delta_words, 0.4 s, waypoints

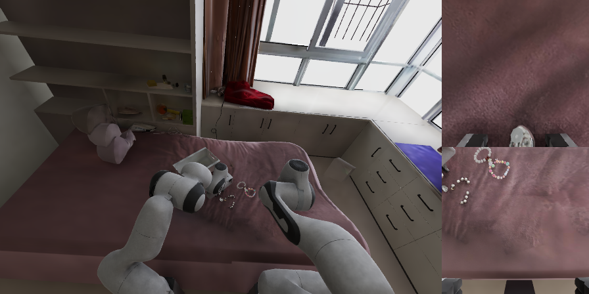R 291 792 436, -2 100 4, 100 2 -5, 78. L 22 1117 674, 0 100 0, 76 1 65, 42. Camera 1148, 2 71 71, 100 -3 0

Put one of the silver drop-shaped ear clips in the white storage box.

L right 1 down 3 away 2 close 6
